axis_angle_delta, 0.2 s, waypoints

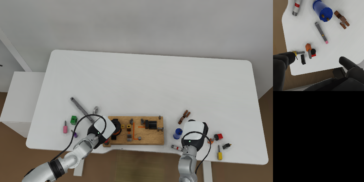R 308 -288 166, 29 -42 -86, 96 10 27, 85, tips -8 59 198, -16 164 200, -17 98 120, -37 101 116, -58 103 121. L 308 118 132, 19 14 -97, 71 -71 4, 31, tips -6 81 198, -5 127 203, 5 92 124, 26 97 121, 46 101 126. Camera -3 -30 1193, 45 0 -89, 0 -100 0

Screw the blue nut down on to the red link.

right position: 0.0 0.0 0.0; rotation: 1.00 0.09 0.01 0.1; gripper: 9.0; thumb: 0.0 0.0 0.0; index: 0.0 -0.1 0.0
left position: -0.3 0.2 -0.1; rotation: 0.87 0.28 0.41 2.1; gripper: 0.0; thumb: 0.0 0.0 0.0; index: 0.0 0.0 0.0
